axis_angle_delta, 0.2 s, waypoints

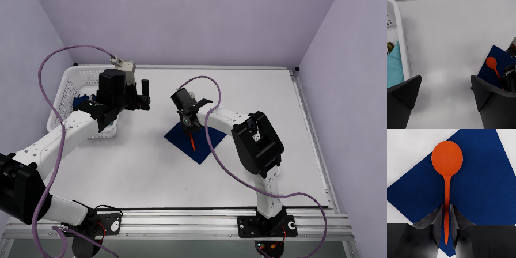R 376 -38 31, 46 11 -88, 24 -97 1, 10. L 408 154 205, 84 -18 -51, -16 -98 7, 86. Camera -135 -37 869, 52 -2 -85, -1 -100 1

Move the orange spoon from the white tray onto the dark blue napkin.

right position: -0.3 -0.2 -1.5; rotation: -0.51 0.86 0.04 1.4; gripper: 2.5
left position: 0.0 0.0 0.0; rotation: 0.49 -0.67 0.56 0.1
